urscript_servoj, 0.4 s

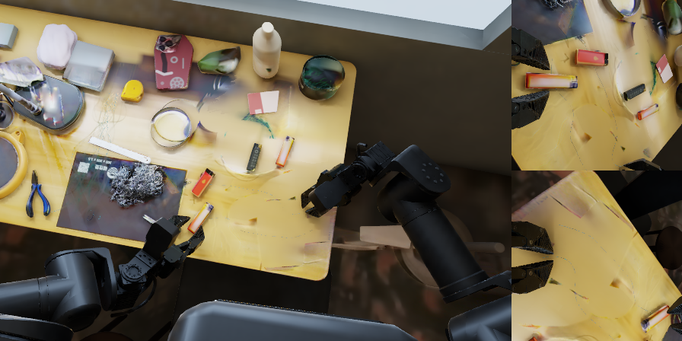R joints -21 -27 44 -78 32 -20 81, 284 -85 18, -35 34 -87, 70 72 0, 10. L joints 16 69 -58 -123 47 4 37, 190 191 32, 55 -26 -79, -42 -91 0, 32. Camera 179 31 928, 19 3 -98, 17 -98 0
servoj([-0.3671, -0.4733, 0.7625, -1.3601, 0.5567, -0.3530, 1.4209]) # right
rq_move(227) # right
servoj([0.2848, 1.1978, -1.0047, -2.1482, 0.8175, 0.0767, 0.6380]) # left
rq_move(168) # left

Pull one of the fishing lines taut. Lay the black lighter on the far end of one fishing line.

servoj([-0.3717, -0.4651, 0.7691, -1.3399, 0.5633, -0.3641, 1.4097]) # right
servoj([0.1192, 0.9756, -0.9283, -2.1852, 0.9948, 0.3305, 0.8191]) # left
rq_move(151) # left
